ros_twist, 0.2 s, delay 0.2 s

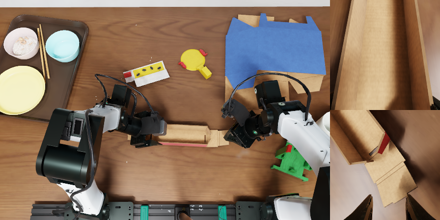R 231 -145 67, 1 46 -89, 71 -63 -32, 30. L 245 76 14, -8 -73 -68, -100 8 3, 61. Camera 18 52 908, 33 1 -94, 0 -100 -1

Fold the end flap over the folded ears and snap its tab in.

right_twist: {linear: {x: -0.003, y: -0.053, z: -0.011}, angular: {x: -0.05, y: 0.59, z: -1.15}}
right_gripper: {position: 0.029}
left_twist: {linear: {x: -0.002, y: -0.001, z: -0.001}, angular: {x: 0.00, y: 0.00, z: 0.00}}
left_gripper: {position: 0.061}
